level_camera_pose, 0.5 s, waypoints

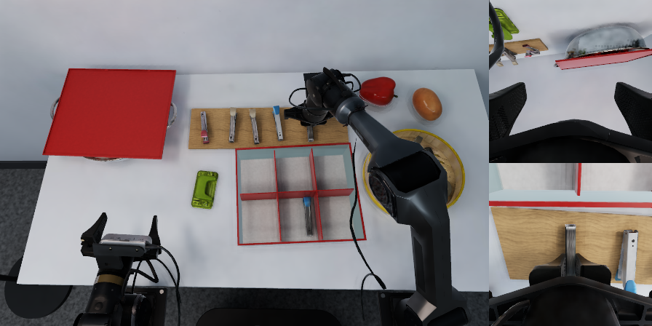R 128 818 455, -2 98 18, -100 -1 -4, 12. L -282 709 168, -1 37 93, -99 -12 4, 100. Camera 854, -5 92 38, 100 5 0
R532704364498598518400499496012 L430677292499537593401488504100

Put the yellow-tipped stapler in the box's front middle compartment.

R528685348494598518400495496000
